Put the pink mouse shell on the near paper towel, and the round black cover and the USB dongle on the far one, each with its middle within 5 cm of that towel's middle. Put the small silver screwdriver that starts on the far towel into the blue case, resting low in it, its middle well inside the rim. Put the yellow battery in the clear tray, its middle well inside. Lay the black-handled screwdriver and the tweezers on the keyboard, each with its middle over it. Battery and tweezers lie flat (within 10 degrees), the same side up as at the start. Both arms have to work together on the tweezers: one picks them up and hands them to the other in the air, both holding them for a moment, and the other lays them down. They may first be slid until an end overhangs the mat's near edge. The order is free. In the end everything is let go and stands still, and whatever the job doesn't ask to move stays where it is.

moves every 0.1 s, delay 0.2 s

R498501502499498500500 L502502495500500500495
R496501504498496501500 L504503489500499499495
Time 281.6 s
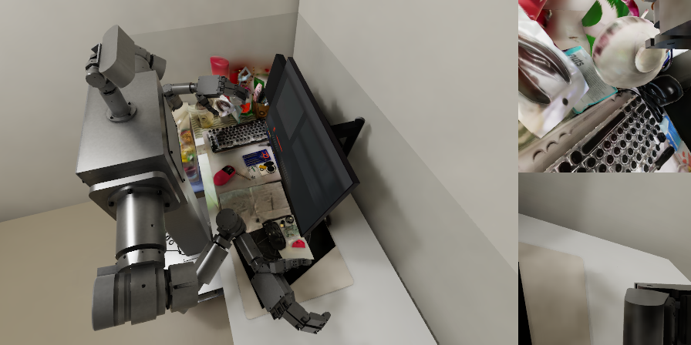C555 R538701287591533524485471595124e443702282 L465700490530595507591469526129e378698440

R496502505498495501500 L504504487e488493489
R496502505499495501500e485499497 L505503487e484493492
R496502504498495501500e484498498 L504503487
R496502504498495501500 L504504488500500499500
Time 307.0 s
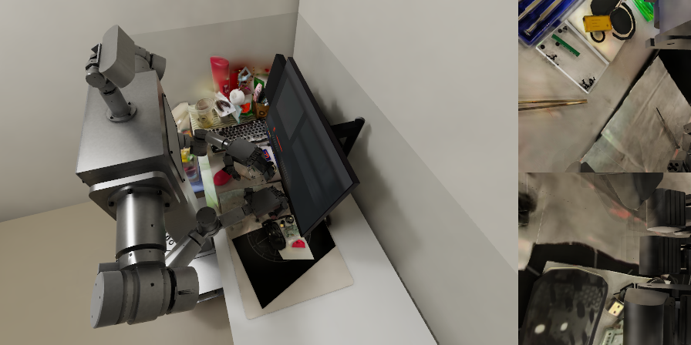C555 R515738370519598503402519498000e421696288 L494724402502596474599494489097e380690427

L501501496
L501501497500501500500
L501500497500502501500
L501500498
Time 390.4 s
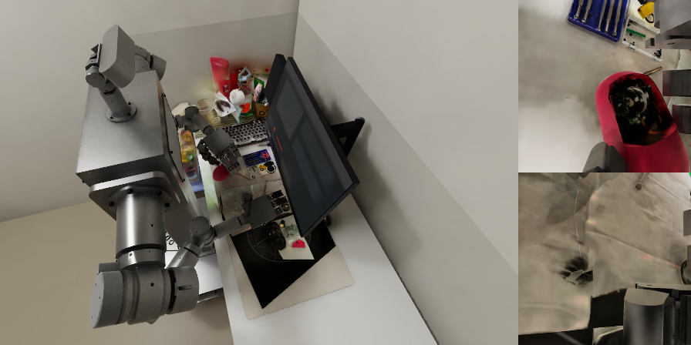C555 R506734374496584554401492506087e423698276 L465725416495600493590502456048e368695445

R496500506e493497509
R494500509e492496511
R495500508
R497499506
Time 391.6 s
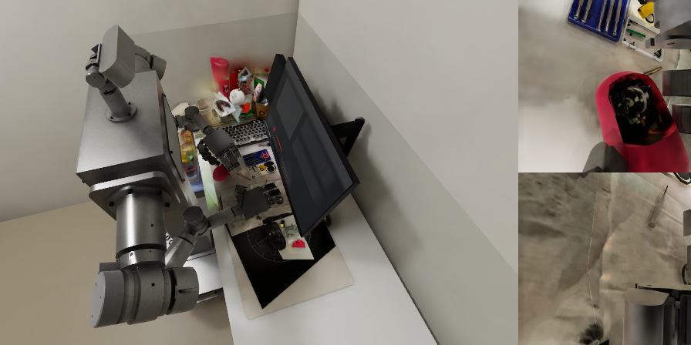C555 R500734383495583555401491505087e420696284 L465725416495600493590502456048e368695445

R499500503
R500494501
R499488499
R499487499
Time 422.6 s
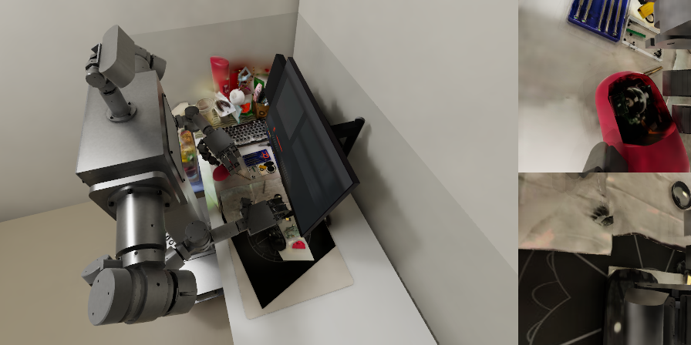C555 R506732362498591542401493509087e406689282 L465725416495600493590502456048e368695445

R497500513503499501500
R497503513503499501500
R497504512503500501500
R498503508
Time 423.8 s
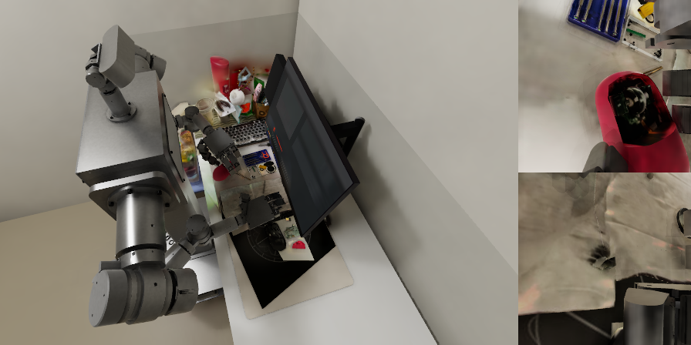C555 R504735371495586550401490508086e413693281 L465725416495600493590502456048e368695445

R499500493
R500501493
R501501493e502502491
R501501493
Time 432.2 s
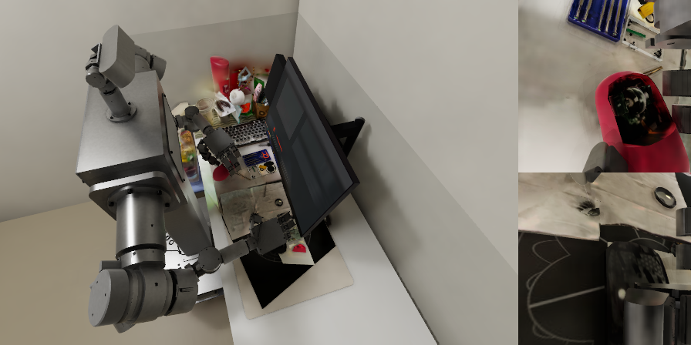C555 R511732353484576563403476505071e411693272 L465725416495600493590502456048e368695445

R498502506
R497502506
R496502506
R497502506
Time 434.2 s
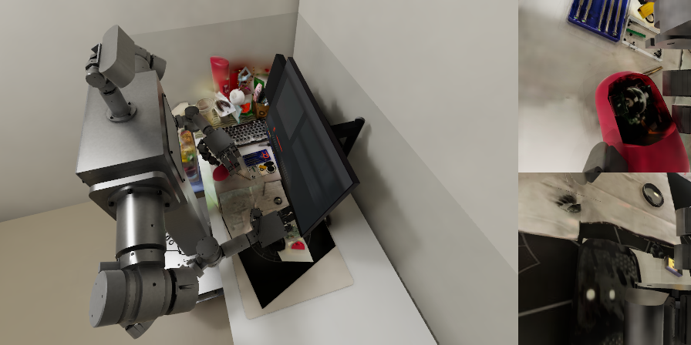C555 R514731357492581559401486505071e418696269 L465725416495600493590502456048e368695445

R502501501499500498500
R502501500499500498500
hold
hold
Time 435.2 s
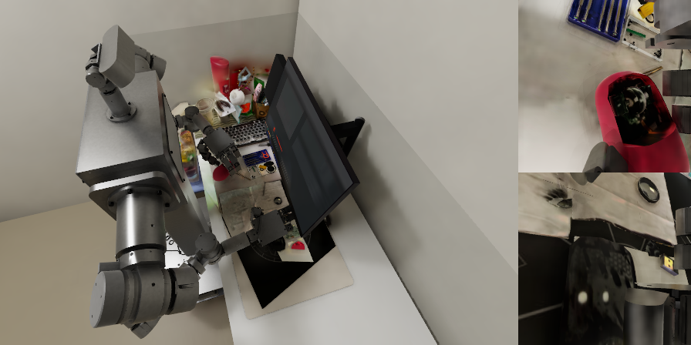C555 R516732359498581558401490510071e420697270 L465725416495600493590502456048e368695445

R503504508500508500500
R502502506500505500500
R501504502
R500507501
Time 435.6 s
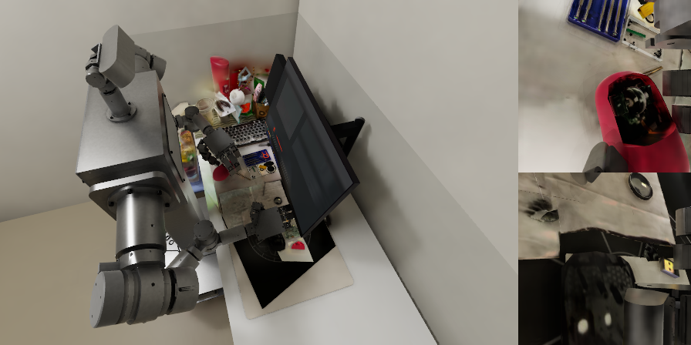C555 R517733362504582558403490521070e420697277 L465725416495600493590502456048e368695445

R500505498500494500500
R500502494500487500500
R499501493500485500500
R499501494499486500500
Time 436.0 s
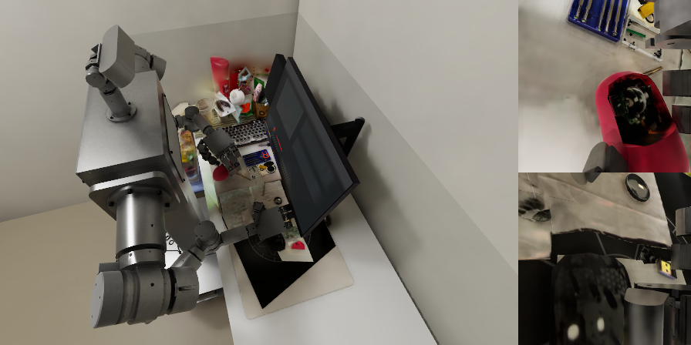C555 R518733362502581559402491516069e422698275 L465725416495600493590502456048e368695445

R499502497499491500500
R499502497500490500500
R499501497500487500500
R498501498499485500500
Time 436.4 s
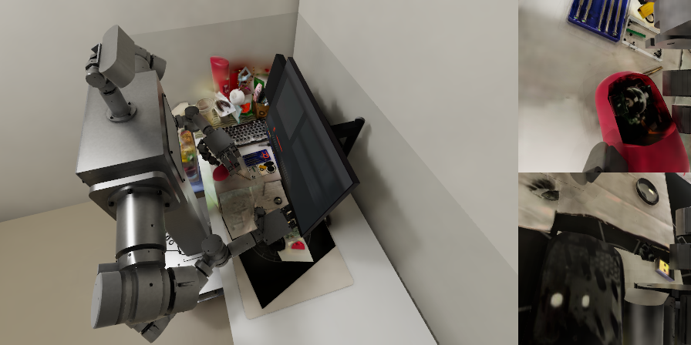C555 R518733360492581558400491498069e428700265 L465725416495600493590502456048e368695445

R497501499500485500500
R498497499500492500500e516500486
R500493499
R498493499500507501500
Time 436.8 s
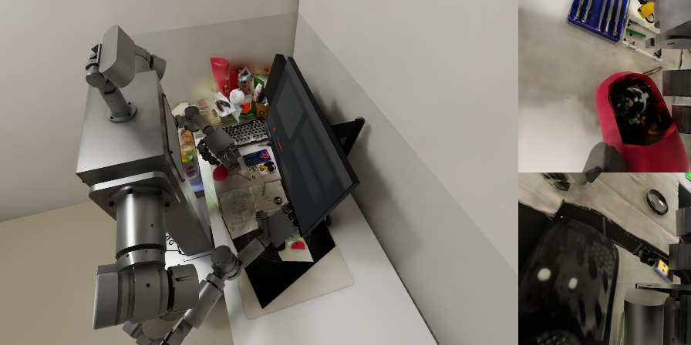C555 R518733359481580557402491480069e439700255 L465725416495600493590502456048e368695445

R499495498500514501500
R499498498501513501500
R500499498501511500500e487497509
R500500497500510500500
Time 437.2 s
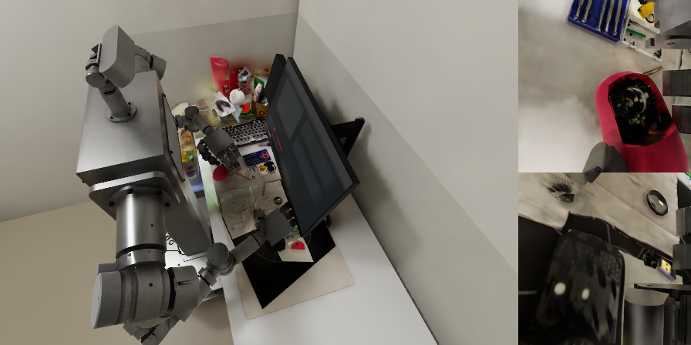C555 R516731359486581556401490490070e428699262 L465725416495600493590502456048e368695445

R500500498500506500500
hold
hold
hold
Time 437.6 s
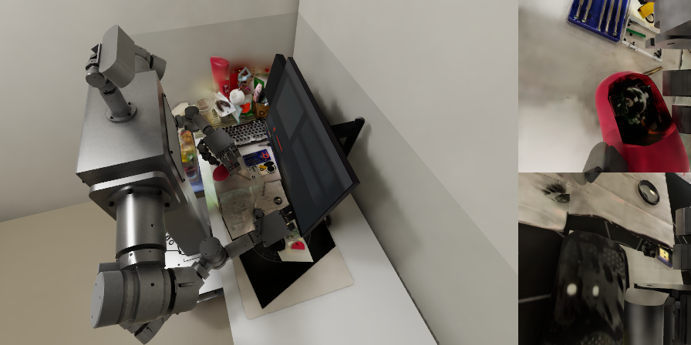C555 R516731358493581558400490501070e423698266 L465725416495600493590502456048e368695445

hold
R500502499493503500500
R500503499487506499500
R498502500487508500516
R499502501487508500516
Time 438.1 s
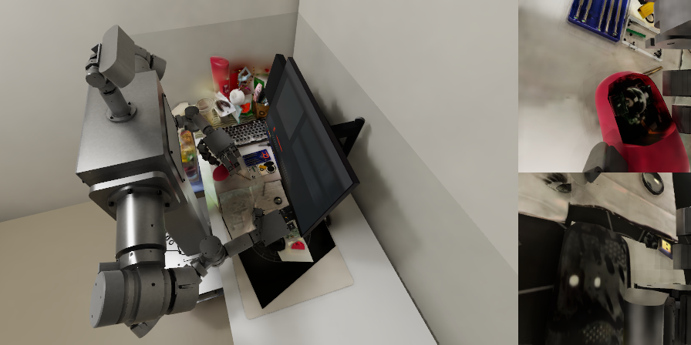C555 R517732357496586551400492505070e419696271 L465725416495600493590502456048e368695445

R499503500488507500507
R499505499488506500500
R499506500493504500500
R500505501e507507491
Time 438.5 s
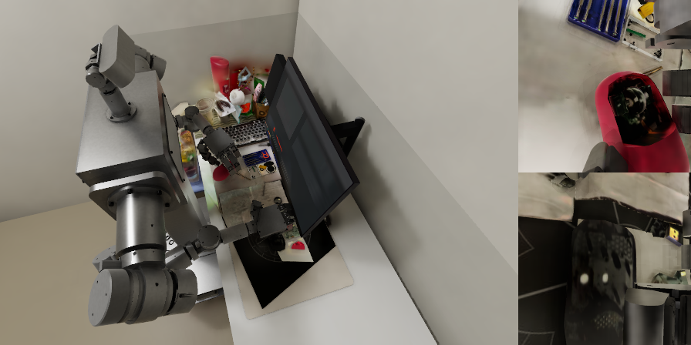C555 R516734357501595532402495517084e409689288 L465725416495600493590502456048e368695445

R500504500e509509487
R499502502
R499501503
R500500504
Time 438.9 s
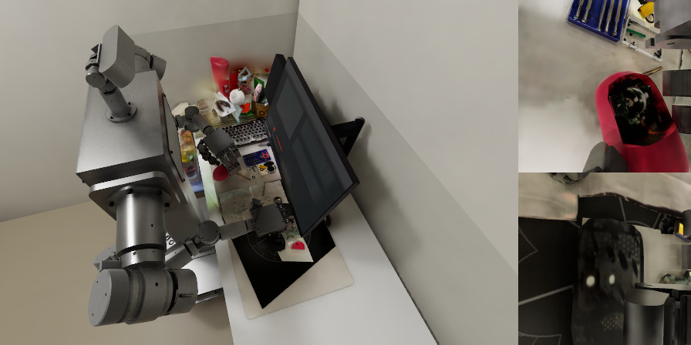C555 R516736357502596528402496520084e410690289 L465725416495600493590502456048e368695445

R499500504
R499500503e505504495
R499500503e505505495
R499500503
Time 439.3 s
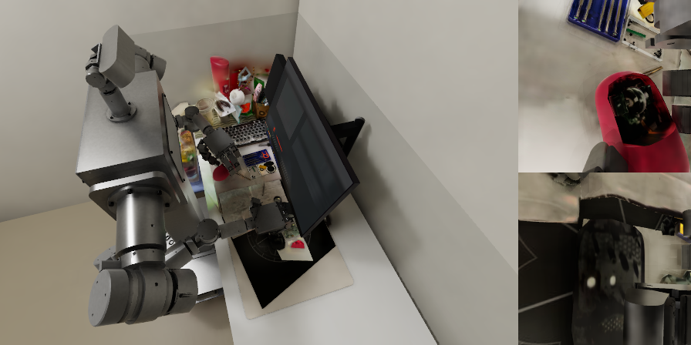C555 R516736358502596528402496519084e411690289 L465725416495600493590502456048e368695445

hold
R500500501
R500500502
R500500503
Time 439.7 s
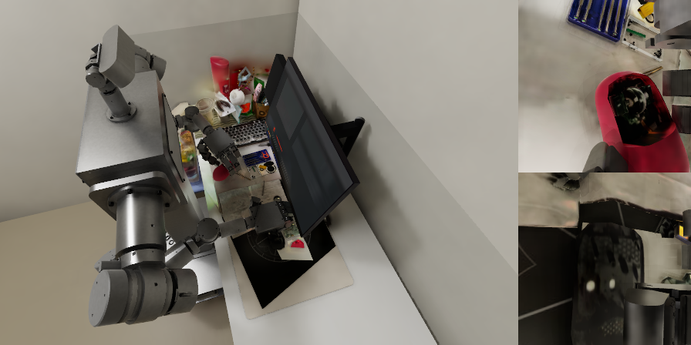C555 R515736359502596528402496519084e412691288 L465725416495600493590502456048e368695445

R500500503e505504496
R500500502e505504495
R500500502
R500500502
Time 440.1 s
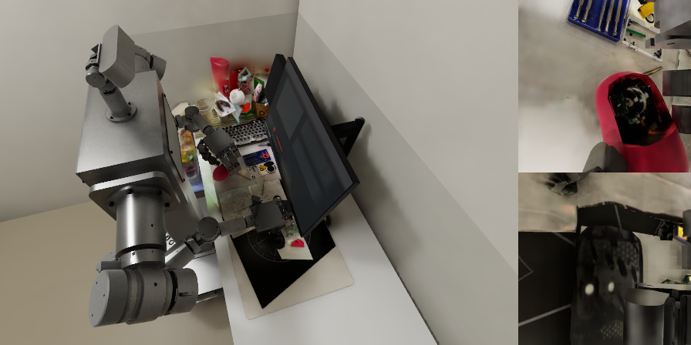C555 R515736360502596528402496520084e413692288 L465725416495600493590502456048e368695445

R500500502
R500500502
R500500502
hold
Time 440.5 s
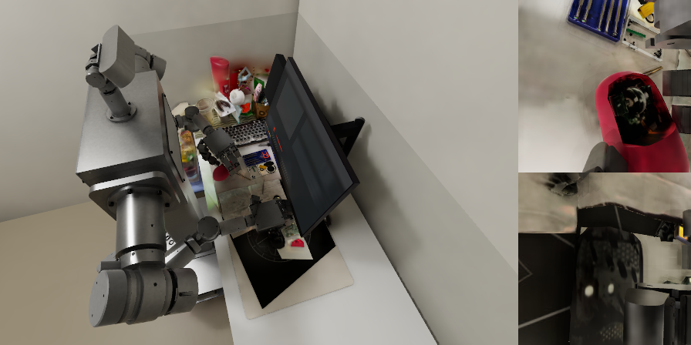C555 R515736361502596527402496519084e413692287 L465725416495600493590502456048e368695445

Re503502497
Re503502497
hold
hold
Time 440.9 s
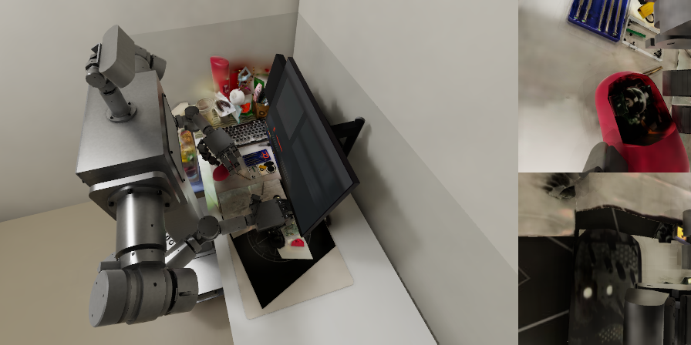C555 R516735361502596528402496520084e414693287 L465725416495600493590502456048e368695445

hold
R499499502
R499499503
R499498503
R499497502
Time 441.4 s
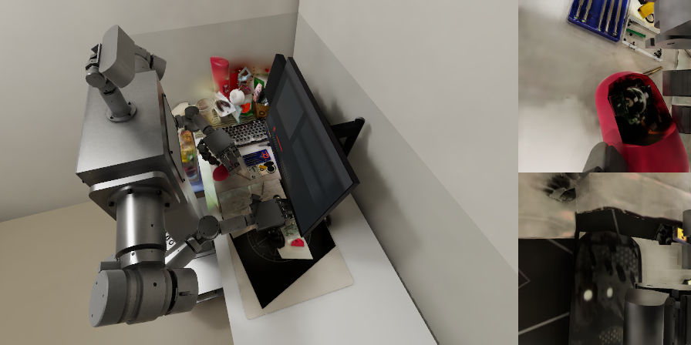C555 R515735362501596528402496519084e414693287 L465725416495600493590502456048e368695445

R500496502
R500497502
R499497502e503502498
R498497503e503503497
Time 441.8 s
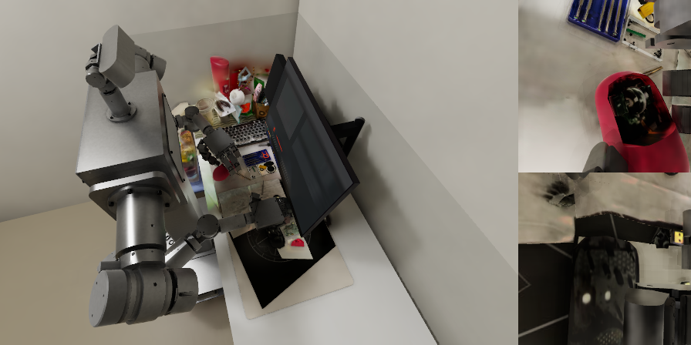C555 R515734363502596528402496520084e414692288 L465725416495600493590502456048e368695445

R498497504
R499497504
R499498504
R498499504
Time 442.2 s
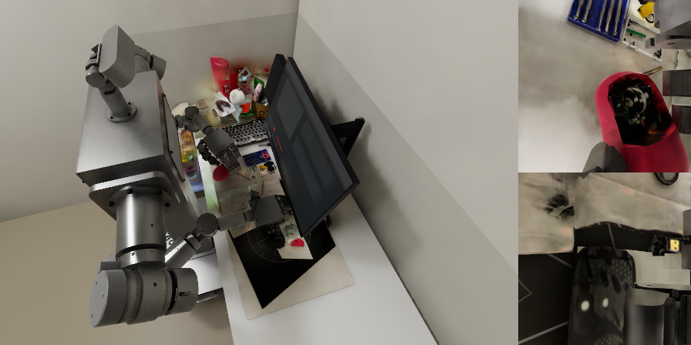C555 R514733364502596528402496519084e414693288 L465725416495600493590502456048e368695445

R498499504
R499500504
R499500502e505503498
R499500502e505503497
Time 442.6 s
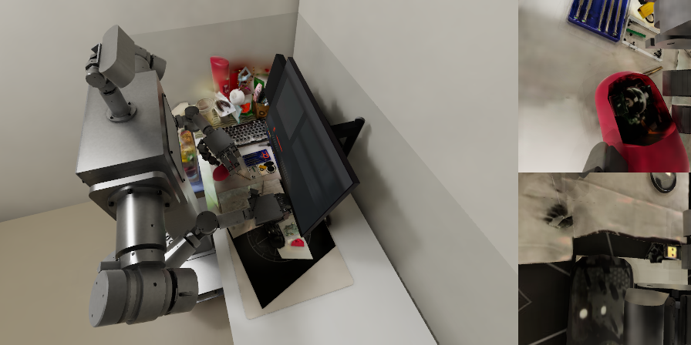C555 R514733366502596528402496519084e415693289 L465725416495600493590502456048e368695445

R499500503
R499500503
R500500503
R500501502
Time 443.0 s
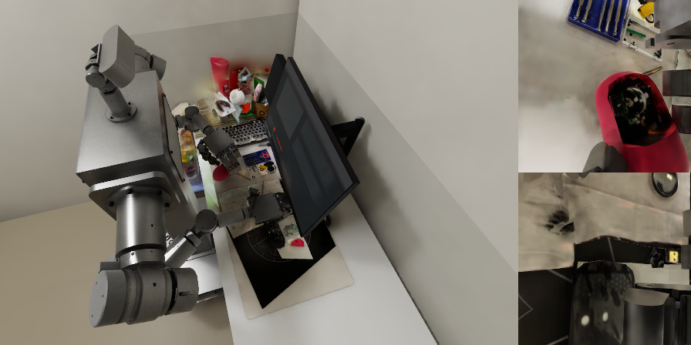C555 R513733367501596528402496519084e416693289 L465725416495600493590502456048e368695445

R499500502
R498499501
hold
R498499500
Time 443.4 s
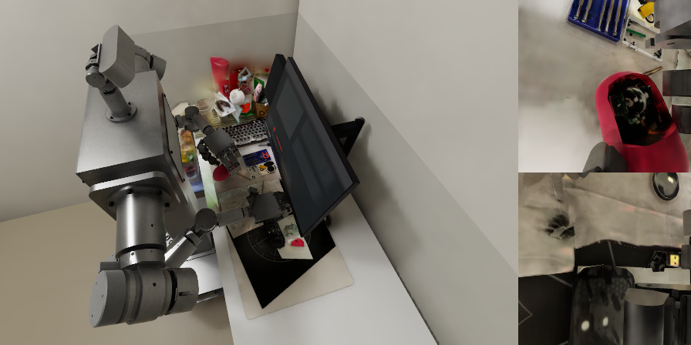C555 R513733368502596528402496519084e416693289 L465725416495600493590502456048e368695445

R498499500
R498499500
R498499500
R498499500
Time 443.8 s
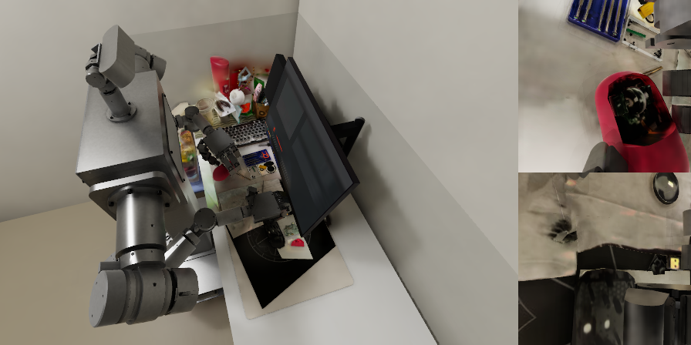C555 R512732368501596528402496519084e415693289 L465725416495600493590502456048e368695445

R498499500
hold
hold
hold
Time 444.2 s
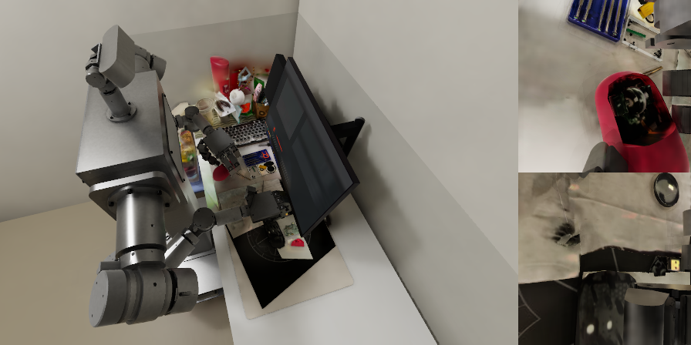C555 R511732368501596528402496519084e415693289 L465725416495600493590502456048e368695445

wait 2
R502500495
R505501489498500500500
R506502487
R505502489499500501500
R505504489
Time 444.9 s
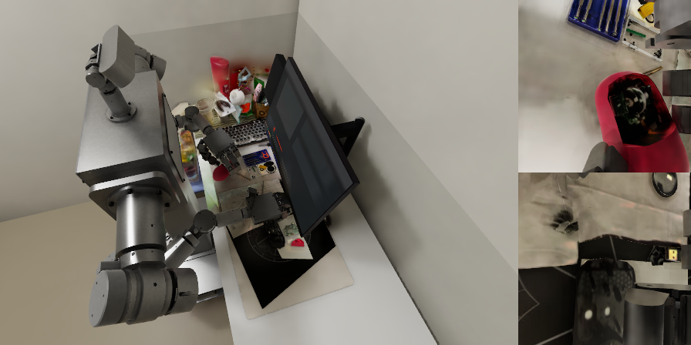C555 R513732365502596527402496520084e414693288 L465725416495600493590502456048e368695445

R505506489499500500500
R503504493
R501503499
R500506500
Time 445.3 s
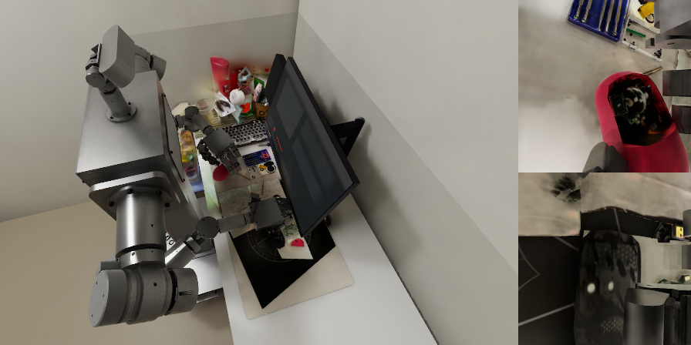C555 R514734361501597525402496520085e414693286 L465725416495600493590502456048e368695445

R499504503
R498501505
R498500507
R498500507
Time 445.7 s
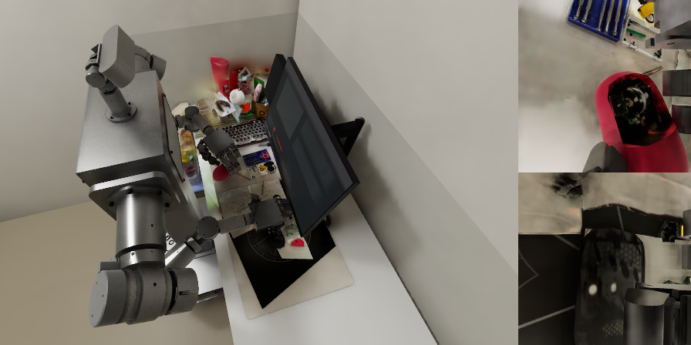C555 R514735361501597524402496519085e415693286 L465725416495600493590502456048e368695445

R499499505
R499497503
R499496503
R499496504
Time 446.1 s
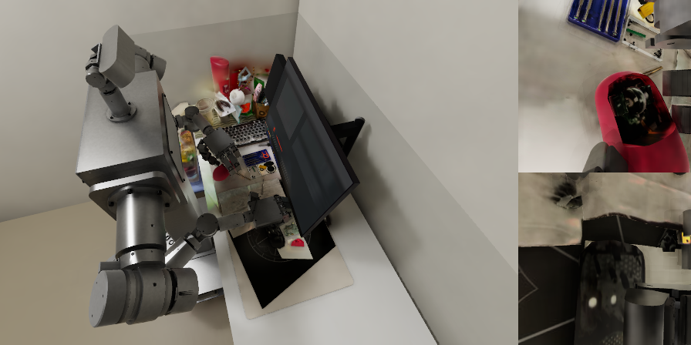C555 R514735363501597524402497519085e415693287 L465725416495600493590502456048e368695445

R499496505
R499496505
R499497504e503502499
R499498503e504502499
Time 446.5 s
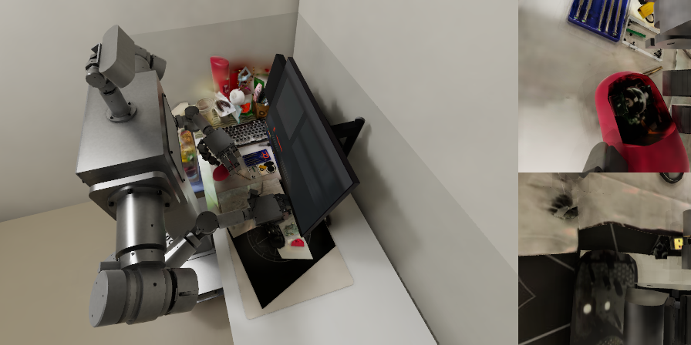C555 R514733365502597524402497519085e415693289 L465725416495600493590502456048e368695445

R499498504
R498499505
R498500505
R499500504
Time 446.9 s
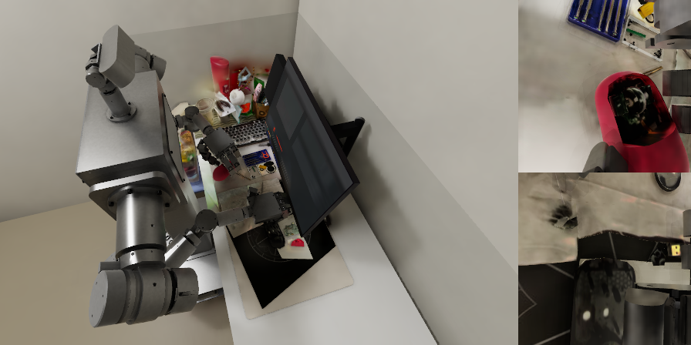C555 R513733367501597525402496519085e416693289 L465725416495600493590502456048e368695445

R499500503
R499500503
R499500503
R499500503
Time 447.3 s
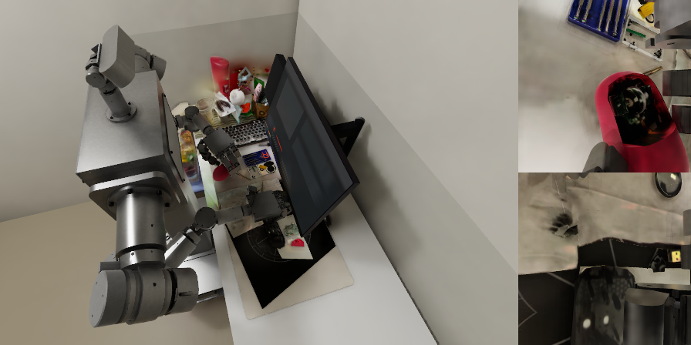C555 R512733368501597524402496519085e416693290 L465725416495600493590502456048e368695445

R499501503
R500501503
hold
R497498499
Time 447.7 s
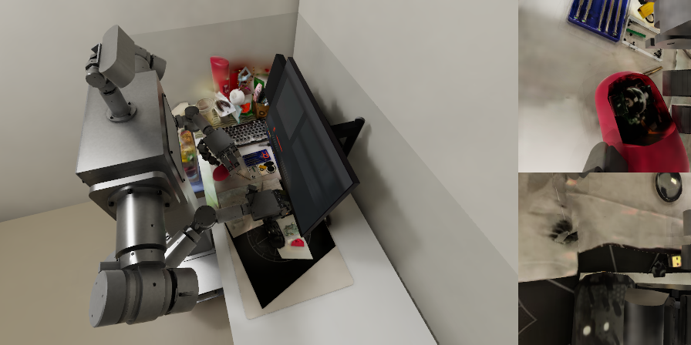C555 R512733369501597524402496519085e416693291 L465725416495600493590502456048e368695445

R493495497
R495497498
hold
hold
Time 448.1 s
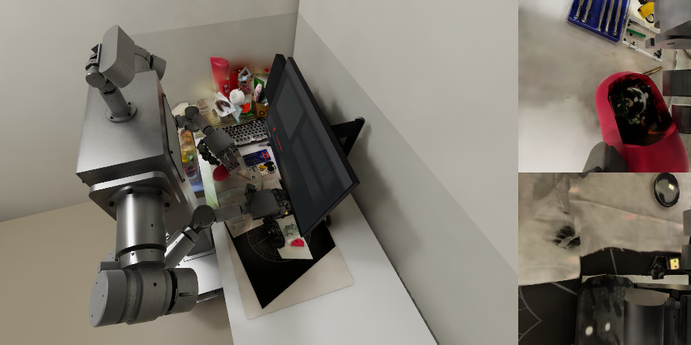C555 R511731370501597525402496519085e415693290 L465725416495600493590502456048e368695445

hold
R496500500506499502500
R492500499512497503500
R491501498513497502500
R491502497513497502500
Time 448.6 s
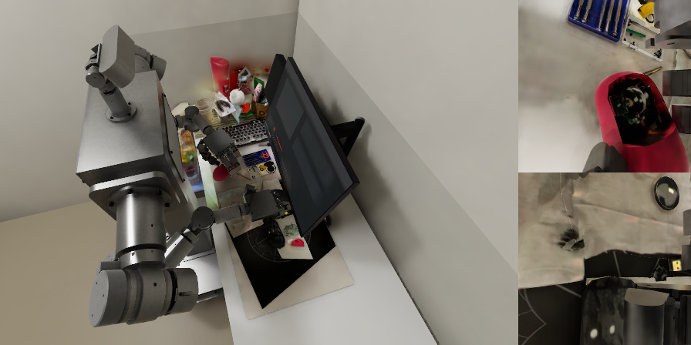C555 R509731369499595531402493518085e415693288 L465725416495600493590502456048e368695445

R494504498509498501500
R497507498504499500500
R499507499e500500498
R500506499e499499501
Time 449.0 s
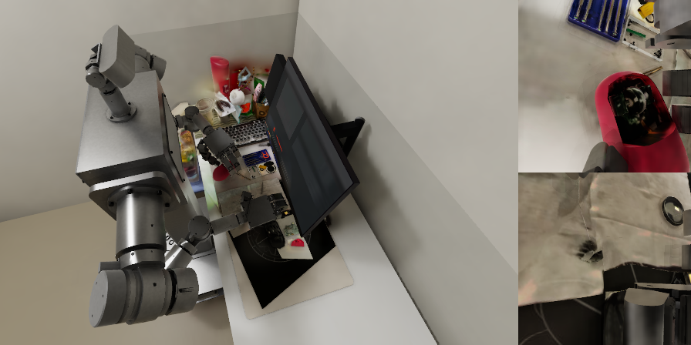C555 R506732369495588547402488513085e416695279 L465725416495600493590502456048e368695445

R501503497
R501501494
R501500494
R501501493
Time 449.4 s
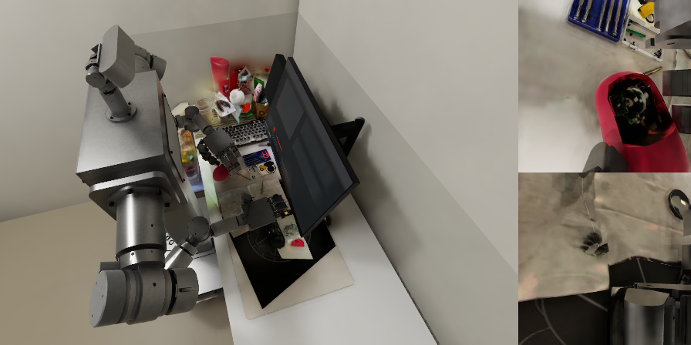C555 R506734368496588547402488513085e417696278 L465725416495600493590502456048e368695445

R501500493
R501500494
R501500496
R501500497
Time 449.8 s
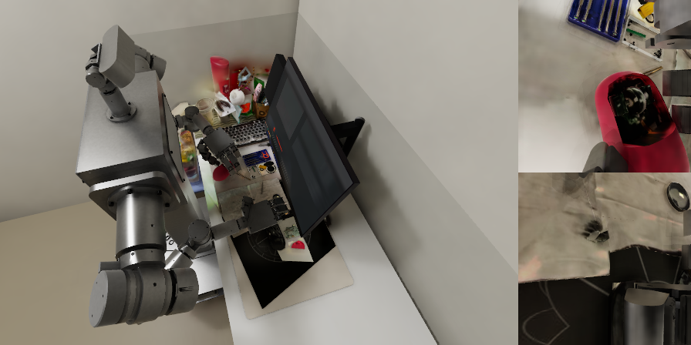C555 R507734365496588547402488513085e416696276 L465725416495600493590502456048e368695445

R500500496
R500500495
R500501498e496498502
R500497500e493496505
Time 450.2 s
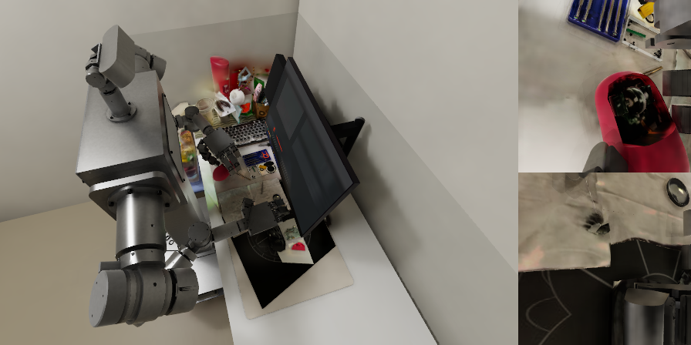C555 R507734364496588547402488513085e416695275 L465725416495600493590502456048e368695445

R499492500
R498491501
R498491501
R499495501
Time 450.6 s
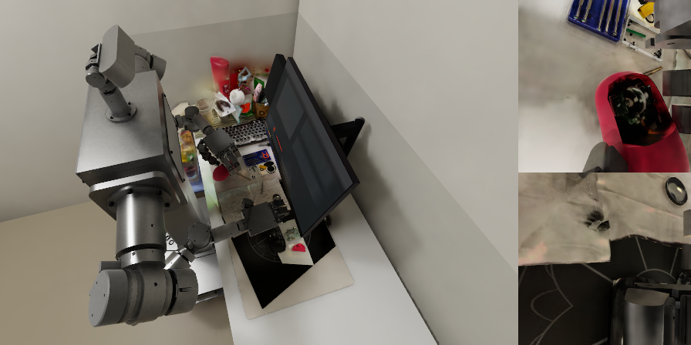C555 R507733363496588547402489513085e414694275 L465725416495600493590502456048e368695445

hold
hold
hold
R501498494501499500500
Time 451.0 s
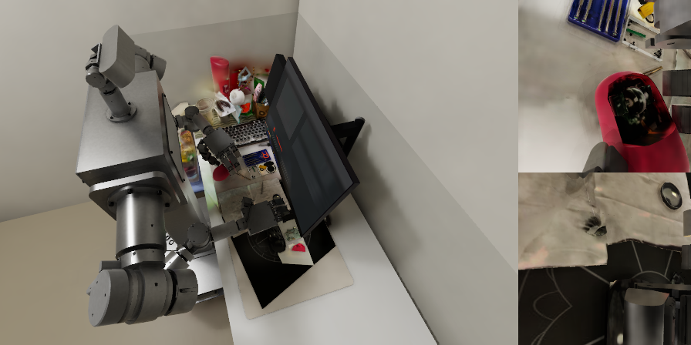C555 R507731363496588547402488513085e412694276 L465725416495600493590502456048e368695445

R501497488502498500500
R501497486502498499500
R501497486502498499500
R501497486502498499500
R500497486502498499500
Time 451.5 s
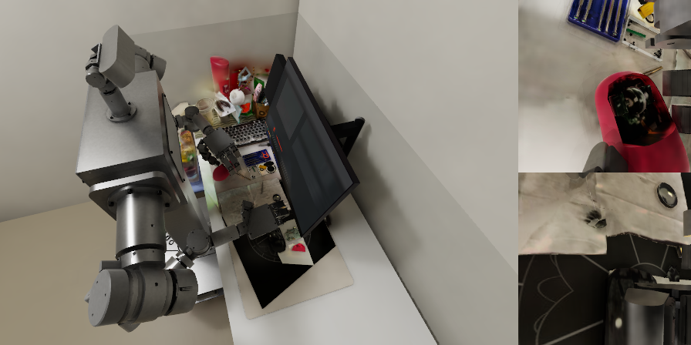C555 R507729360495587549401488511085e412694272 L465725416495600493590502456048e368695445

R501497486502498499500
R501498488
R502499488501498500500 L502500495500501500500
R503500487 L503500490500503500500
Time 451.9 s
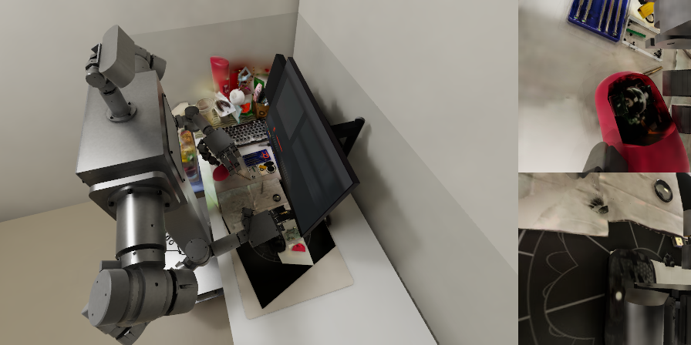C555 R507728353495585552401489508085e414694263 L465725416495600493590502456048e369695445

R503501486501498499500 L504500488500503500500
R503501486 L504500488500503500500
R503501486500498499500 L504499488500503500500
R503500486 L504499488500503500500
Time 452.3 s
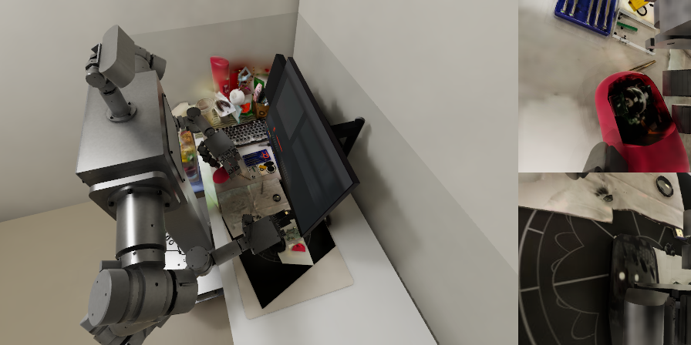C555 R508728348493584554401489504085e415694256 L466725412494600494588502453048e371695445

R503500486501499499500 L504500488500503500500
R503500487501498500500 L504500488500503500500
R503500492 L504500488500503500500
R501500498 L505500487500503500500
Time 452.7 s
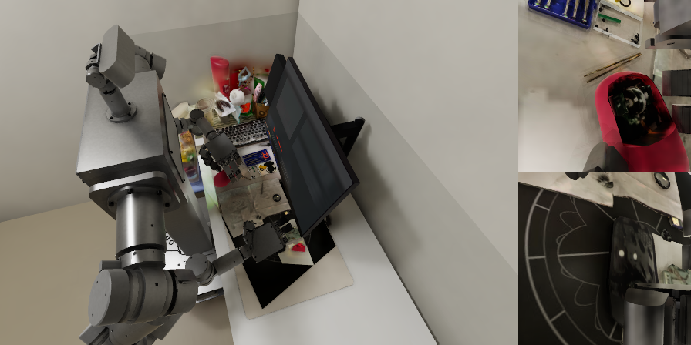C555 R509728342493583555401490502085e418693250 L467725407494600494586502449048e374696444

L505500486500504500500
L504499487500504499500
L504499487500503499500
L505500486500503500500
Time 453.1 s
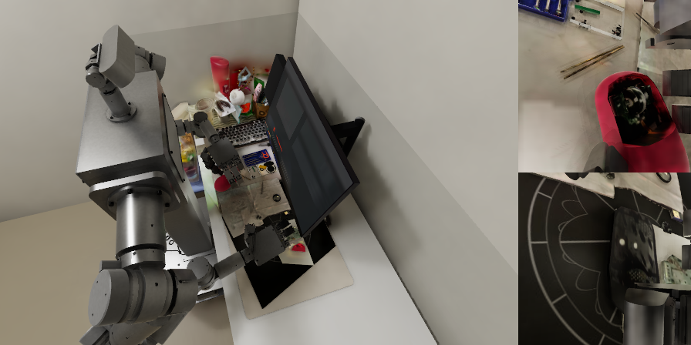C555 R510728340492583555401490502085e418693248 L469725401494600494583502444048e378696443

L505500486500503500500
L503500492
L503499492500502500500
L504500488500504500500
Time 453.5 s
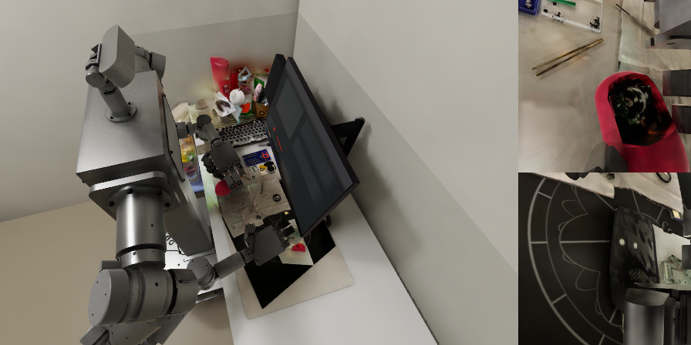C555 R510728340492583555401490502085e418693248 L470725396494600494580502441048e381697441

L504500487500504500500
L504500487500503500500
L505499487500503500500
L505499487500503500500
